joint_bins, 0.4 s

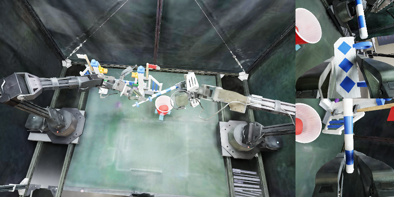R joints -16 -22 31 -29 37 -35, 175 -107 261, 47 57 -68, 62 34 71, 13. L joints 34 -7 41 -98 45 50, 111 51 226, -20 -93 -31, -39 -22 90, 37. Camera -229 14 984, 42 2 -91, 8 -100 1

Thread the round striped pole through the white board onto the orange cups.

128 128 128 128 128 128 0 128 128 128 128 128 128 0
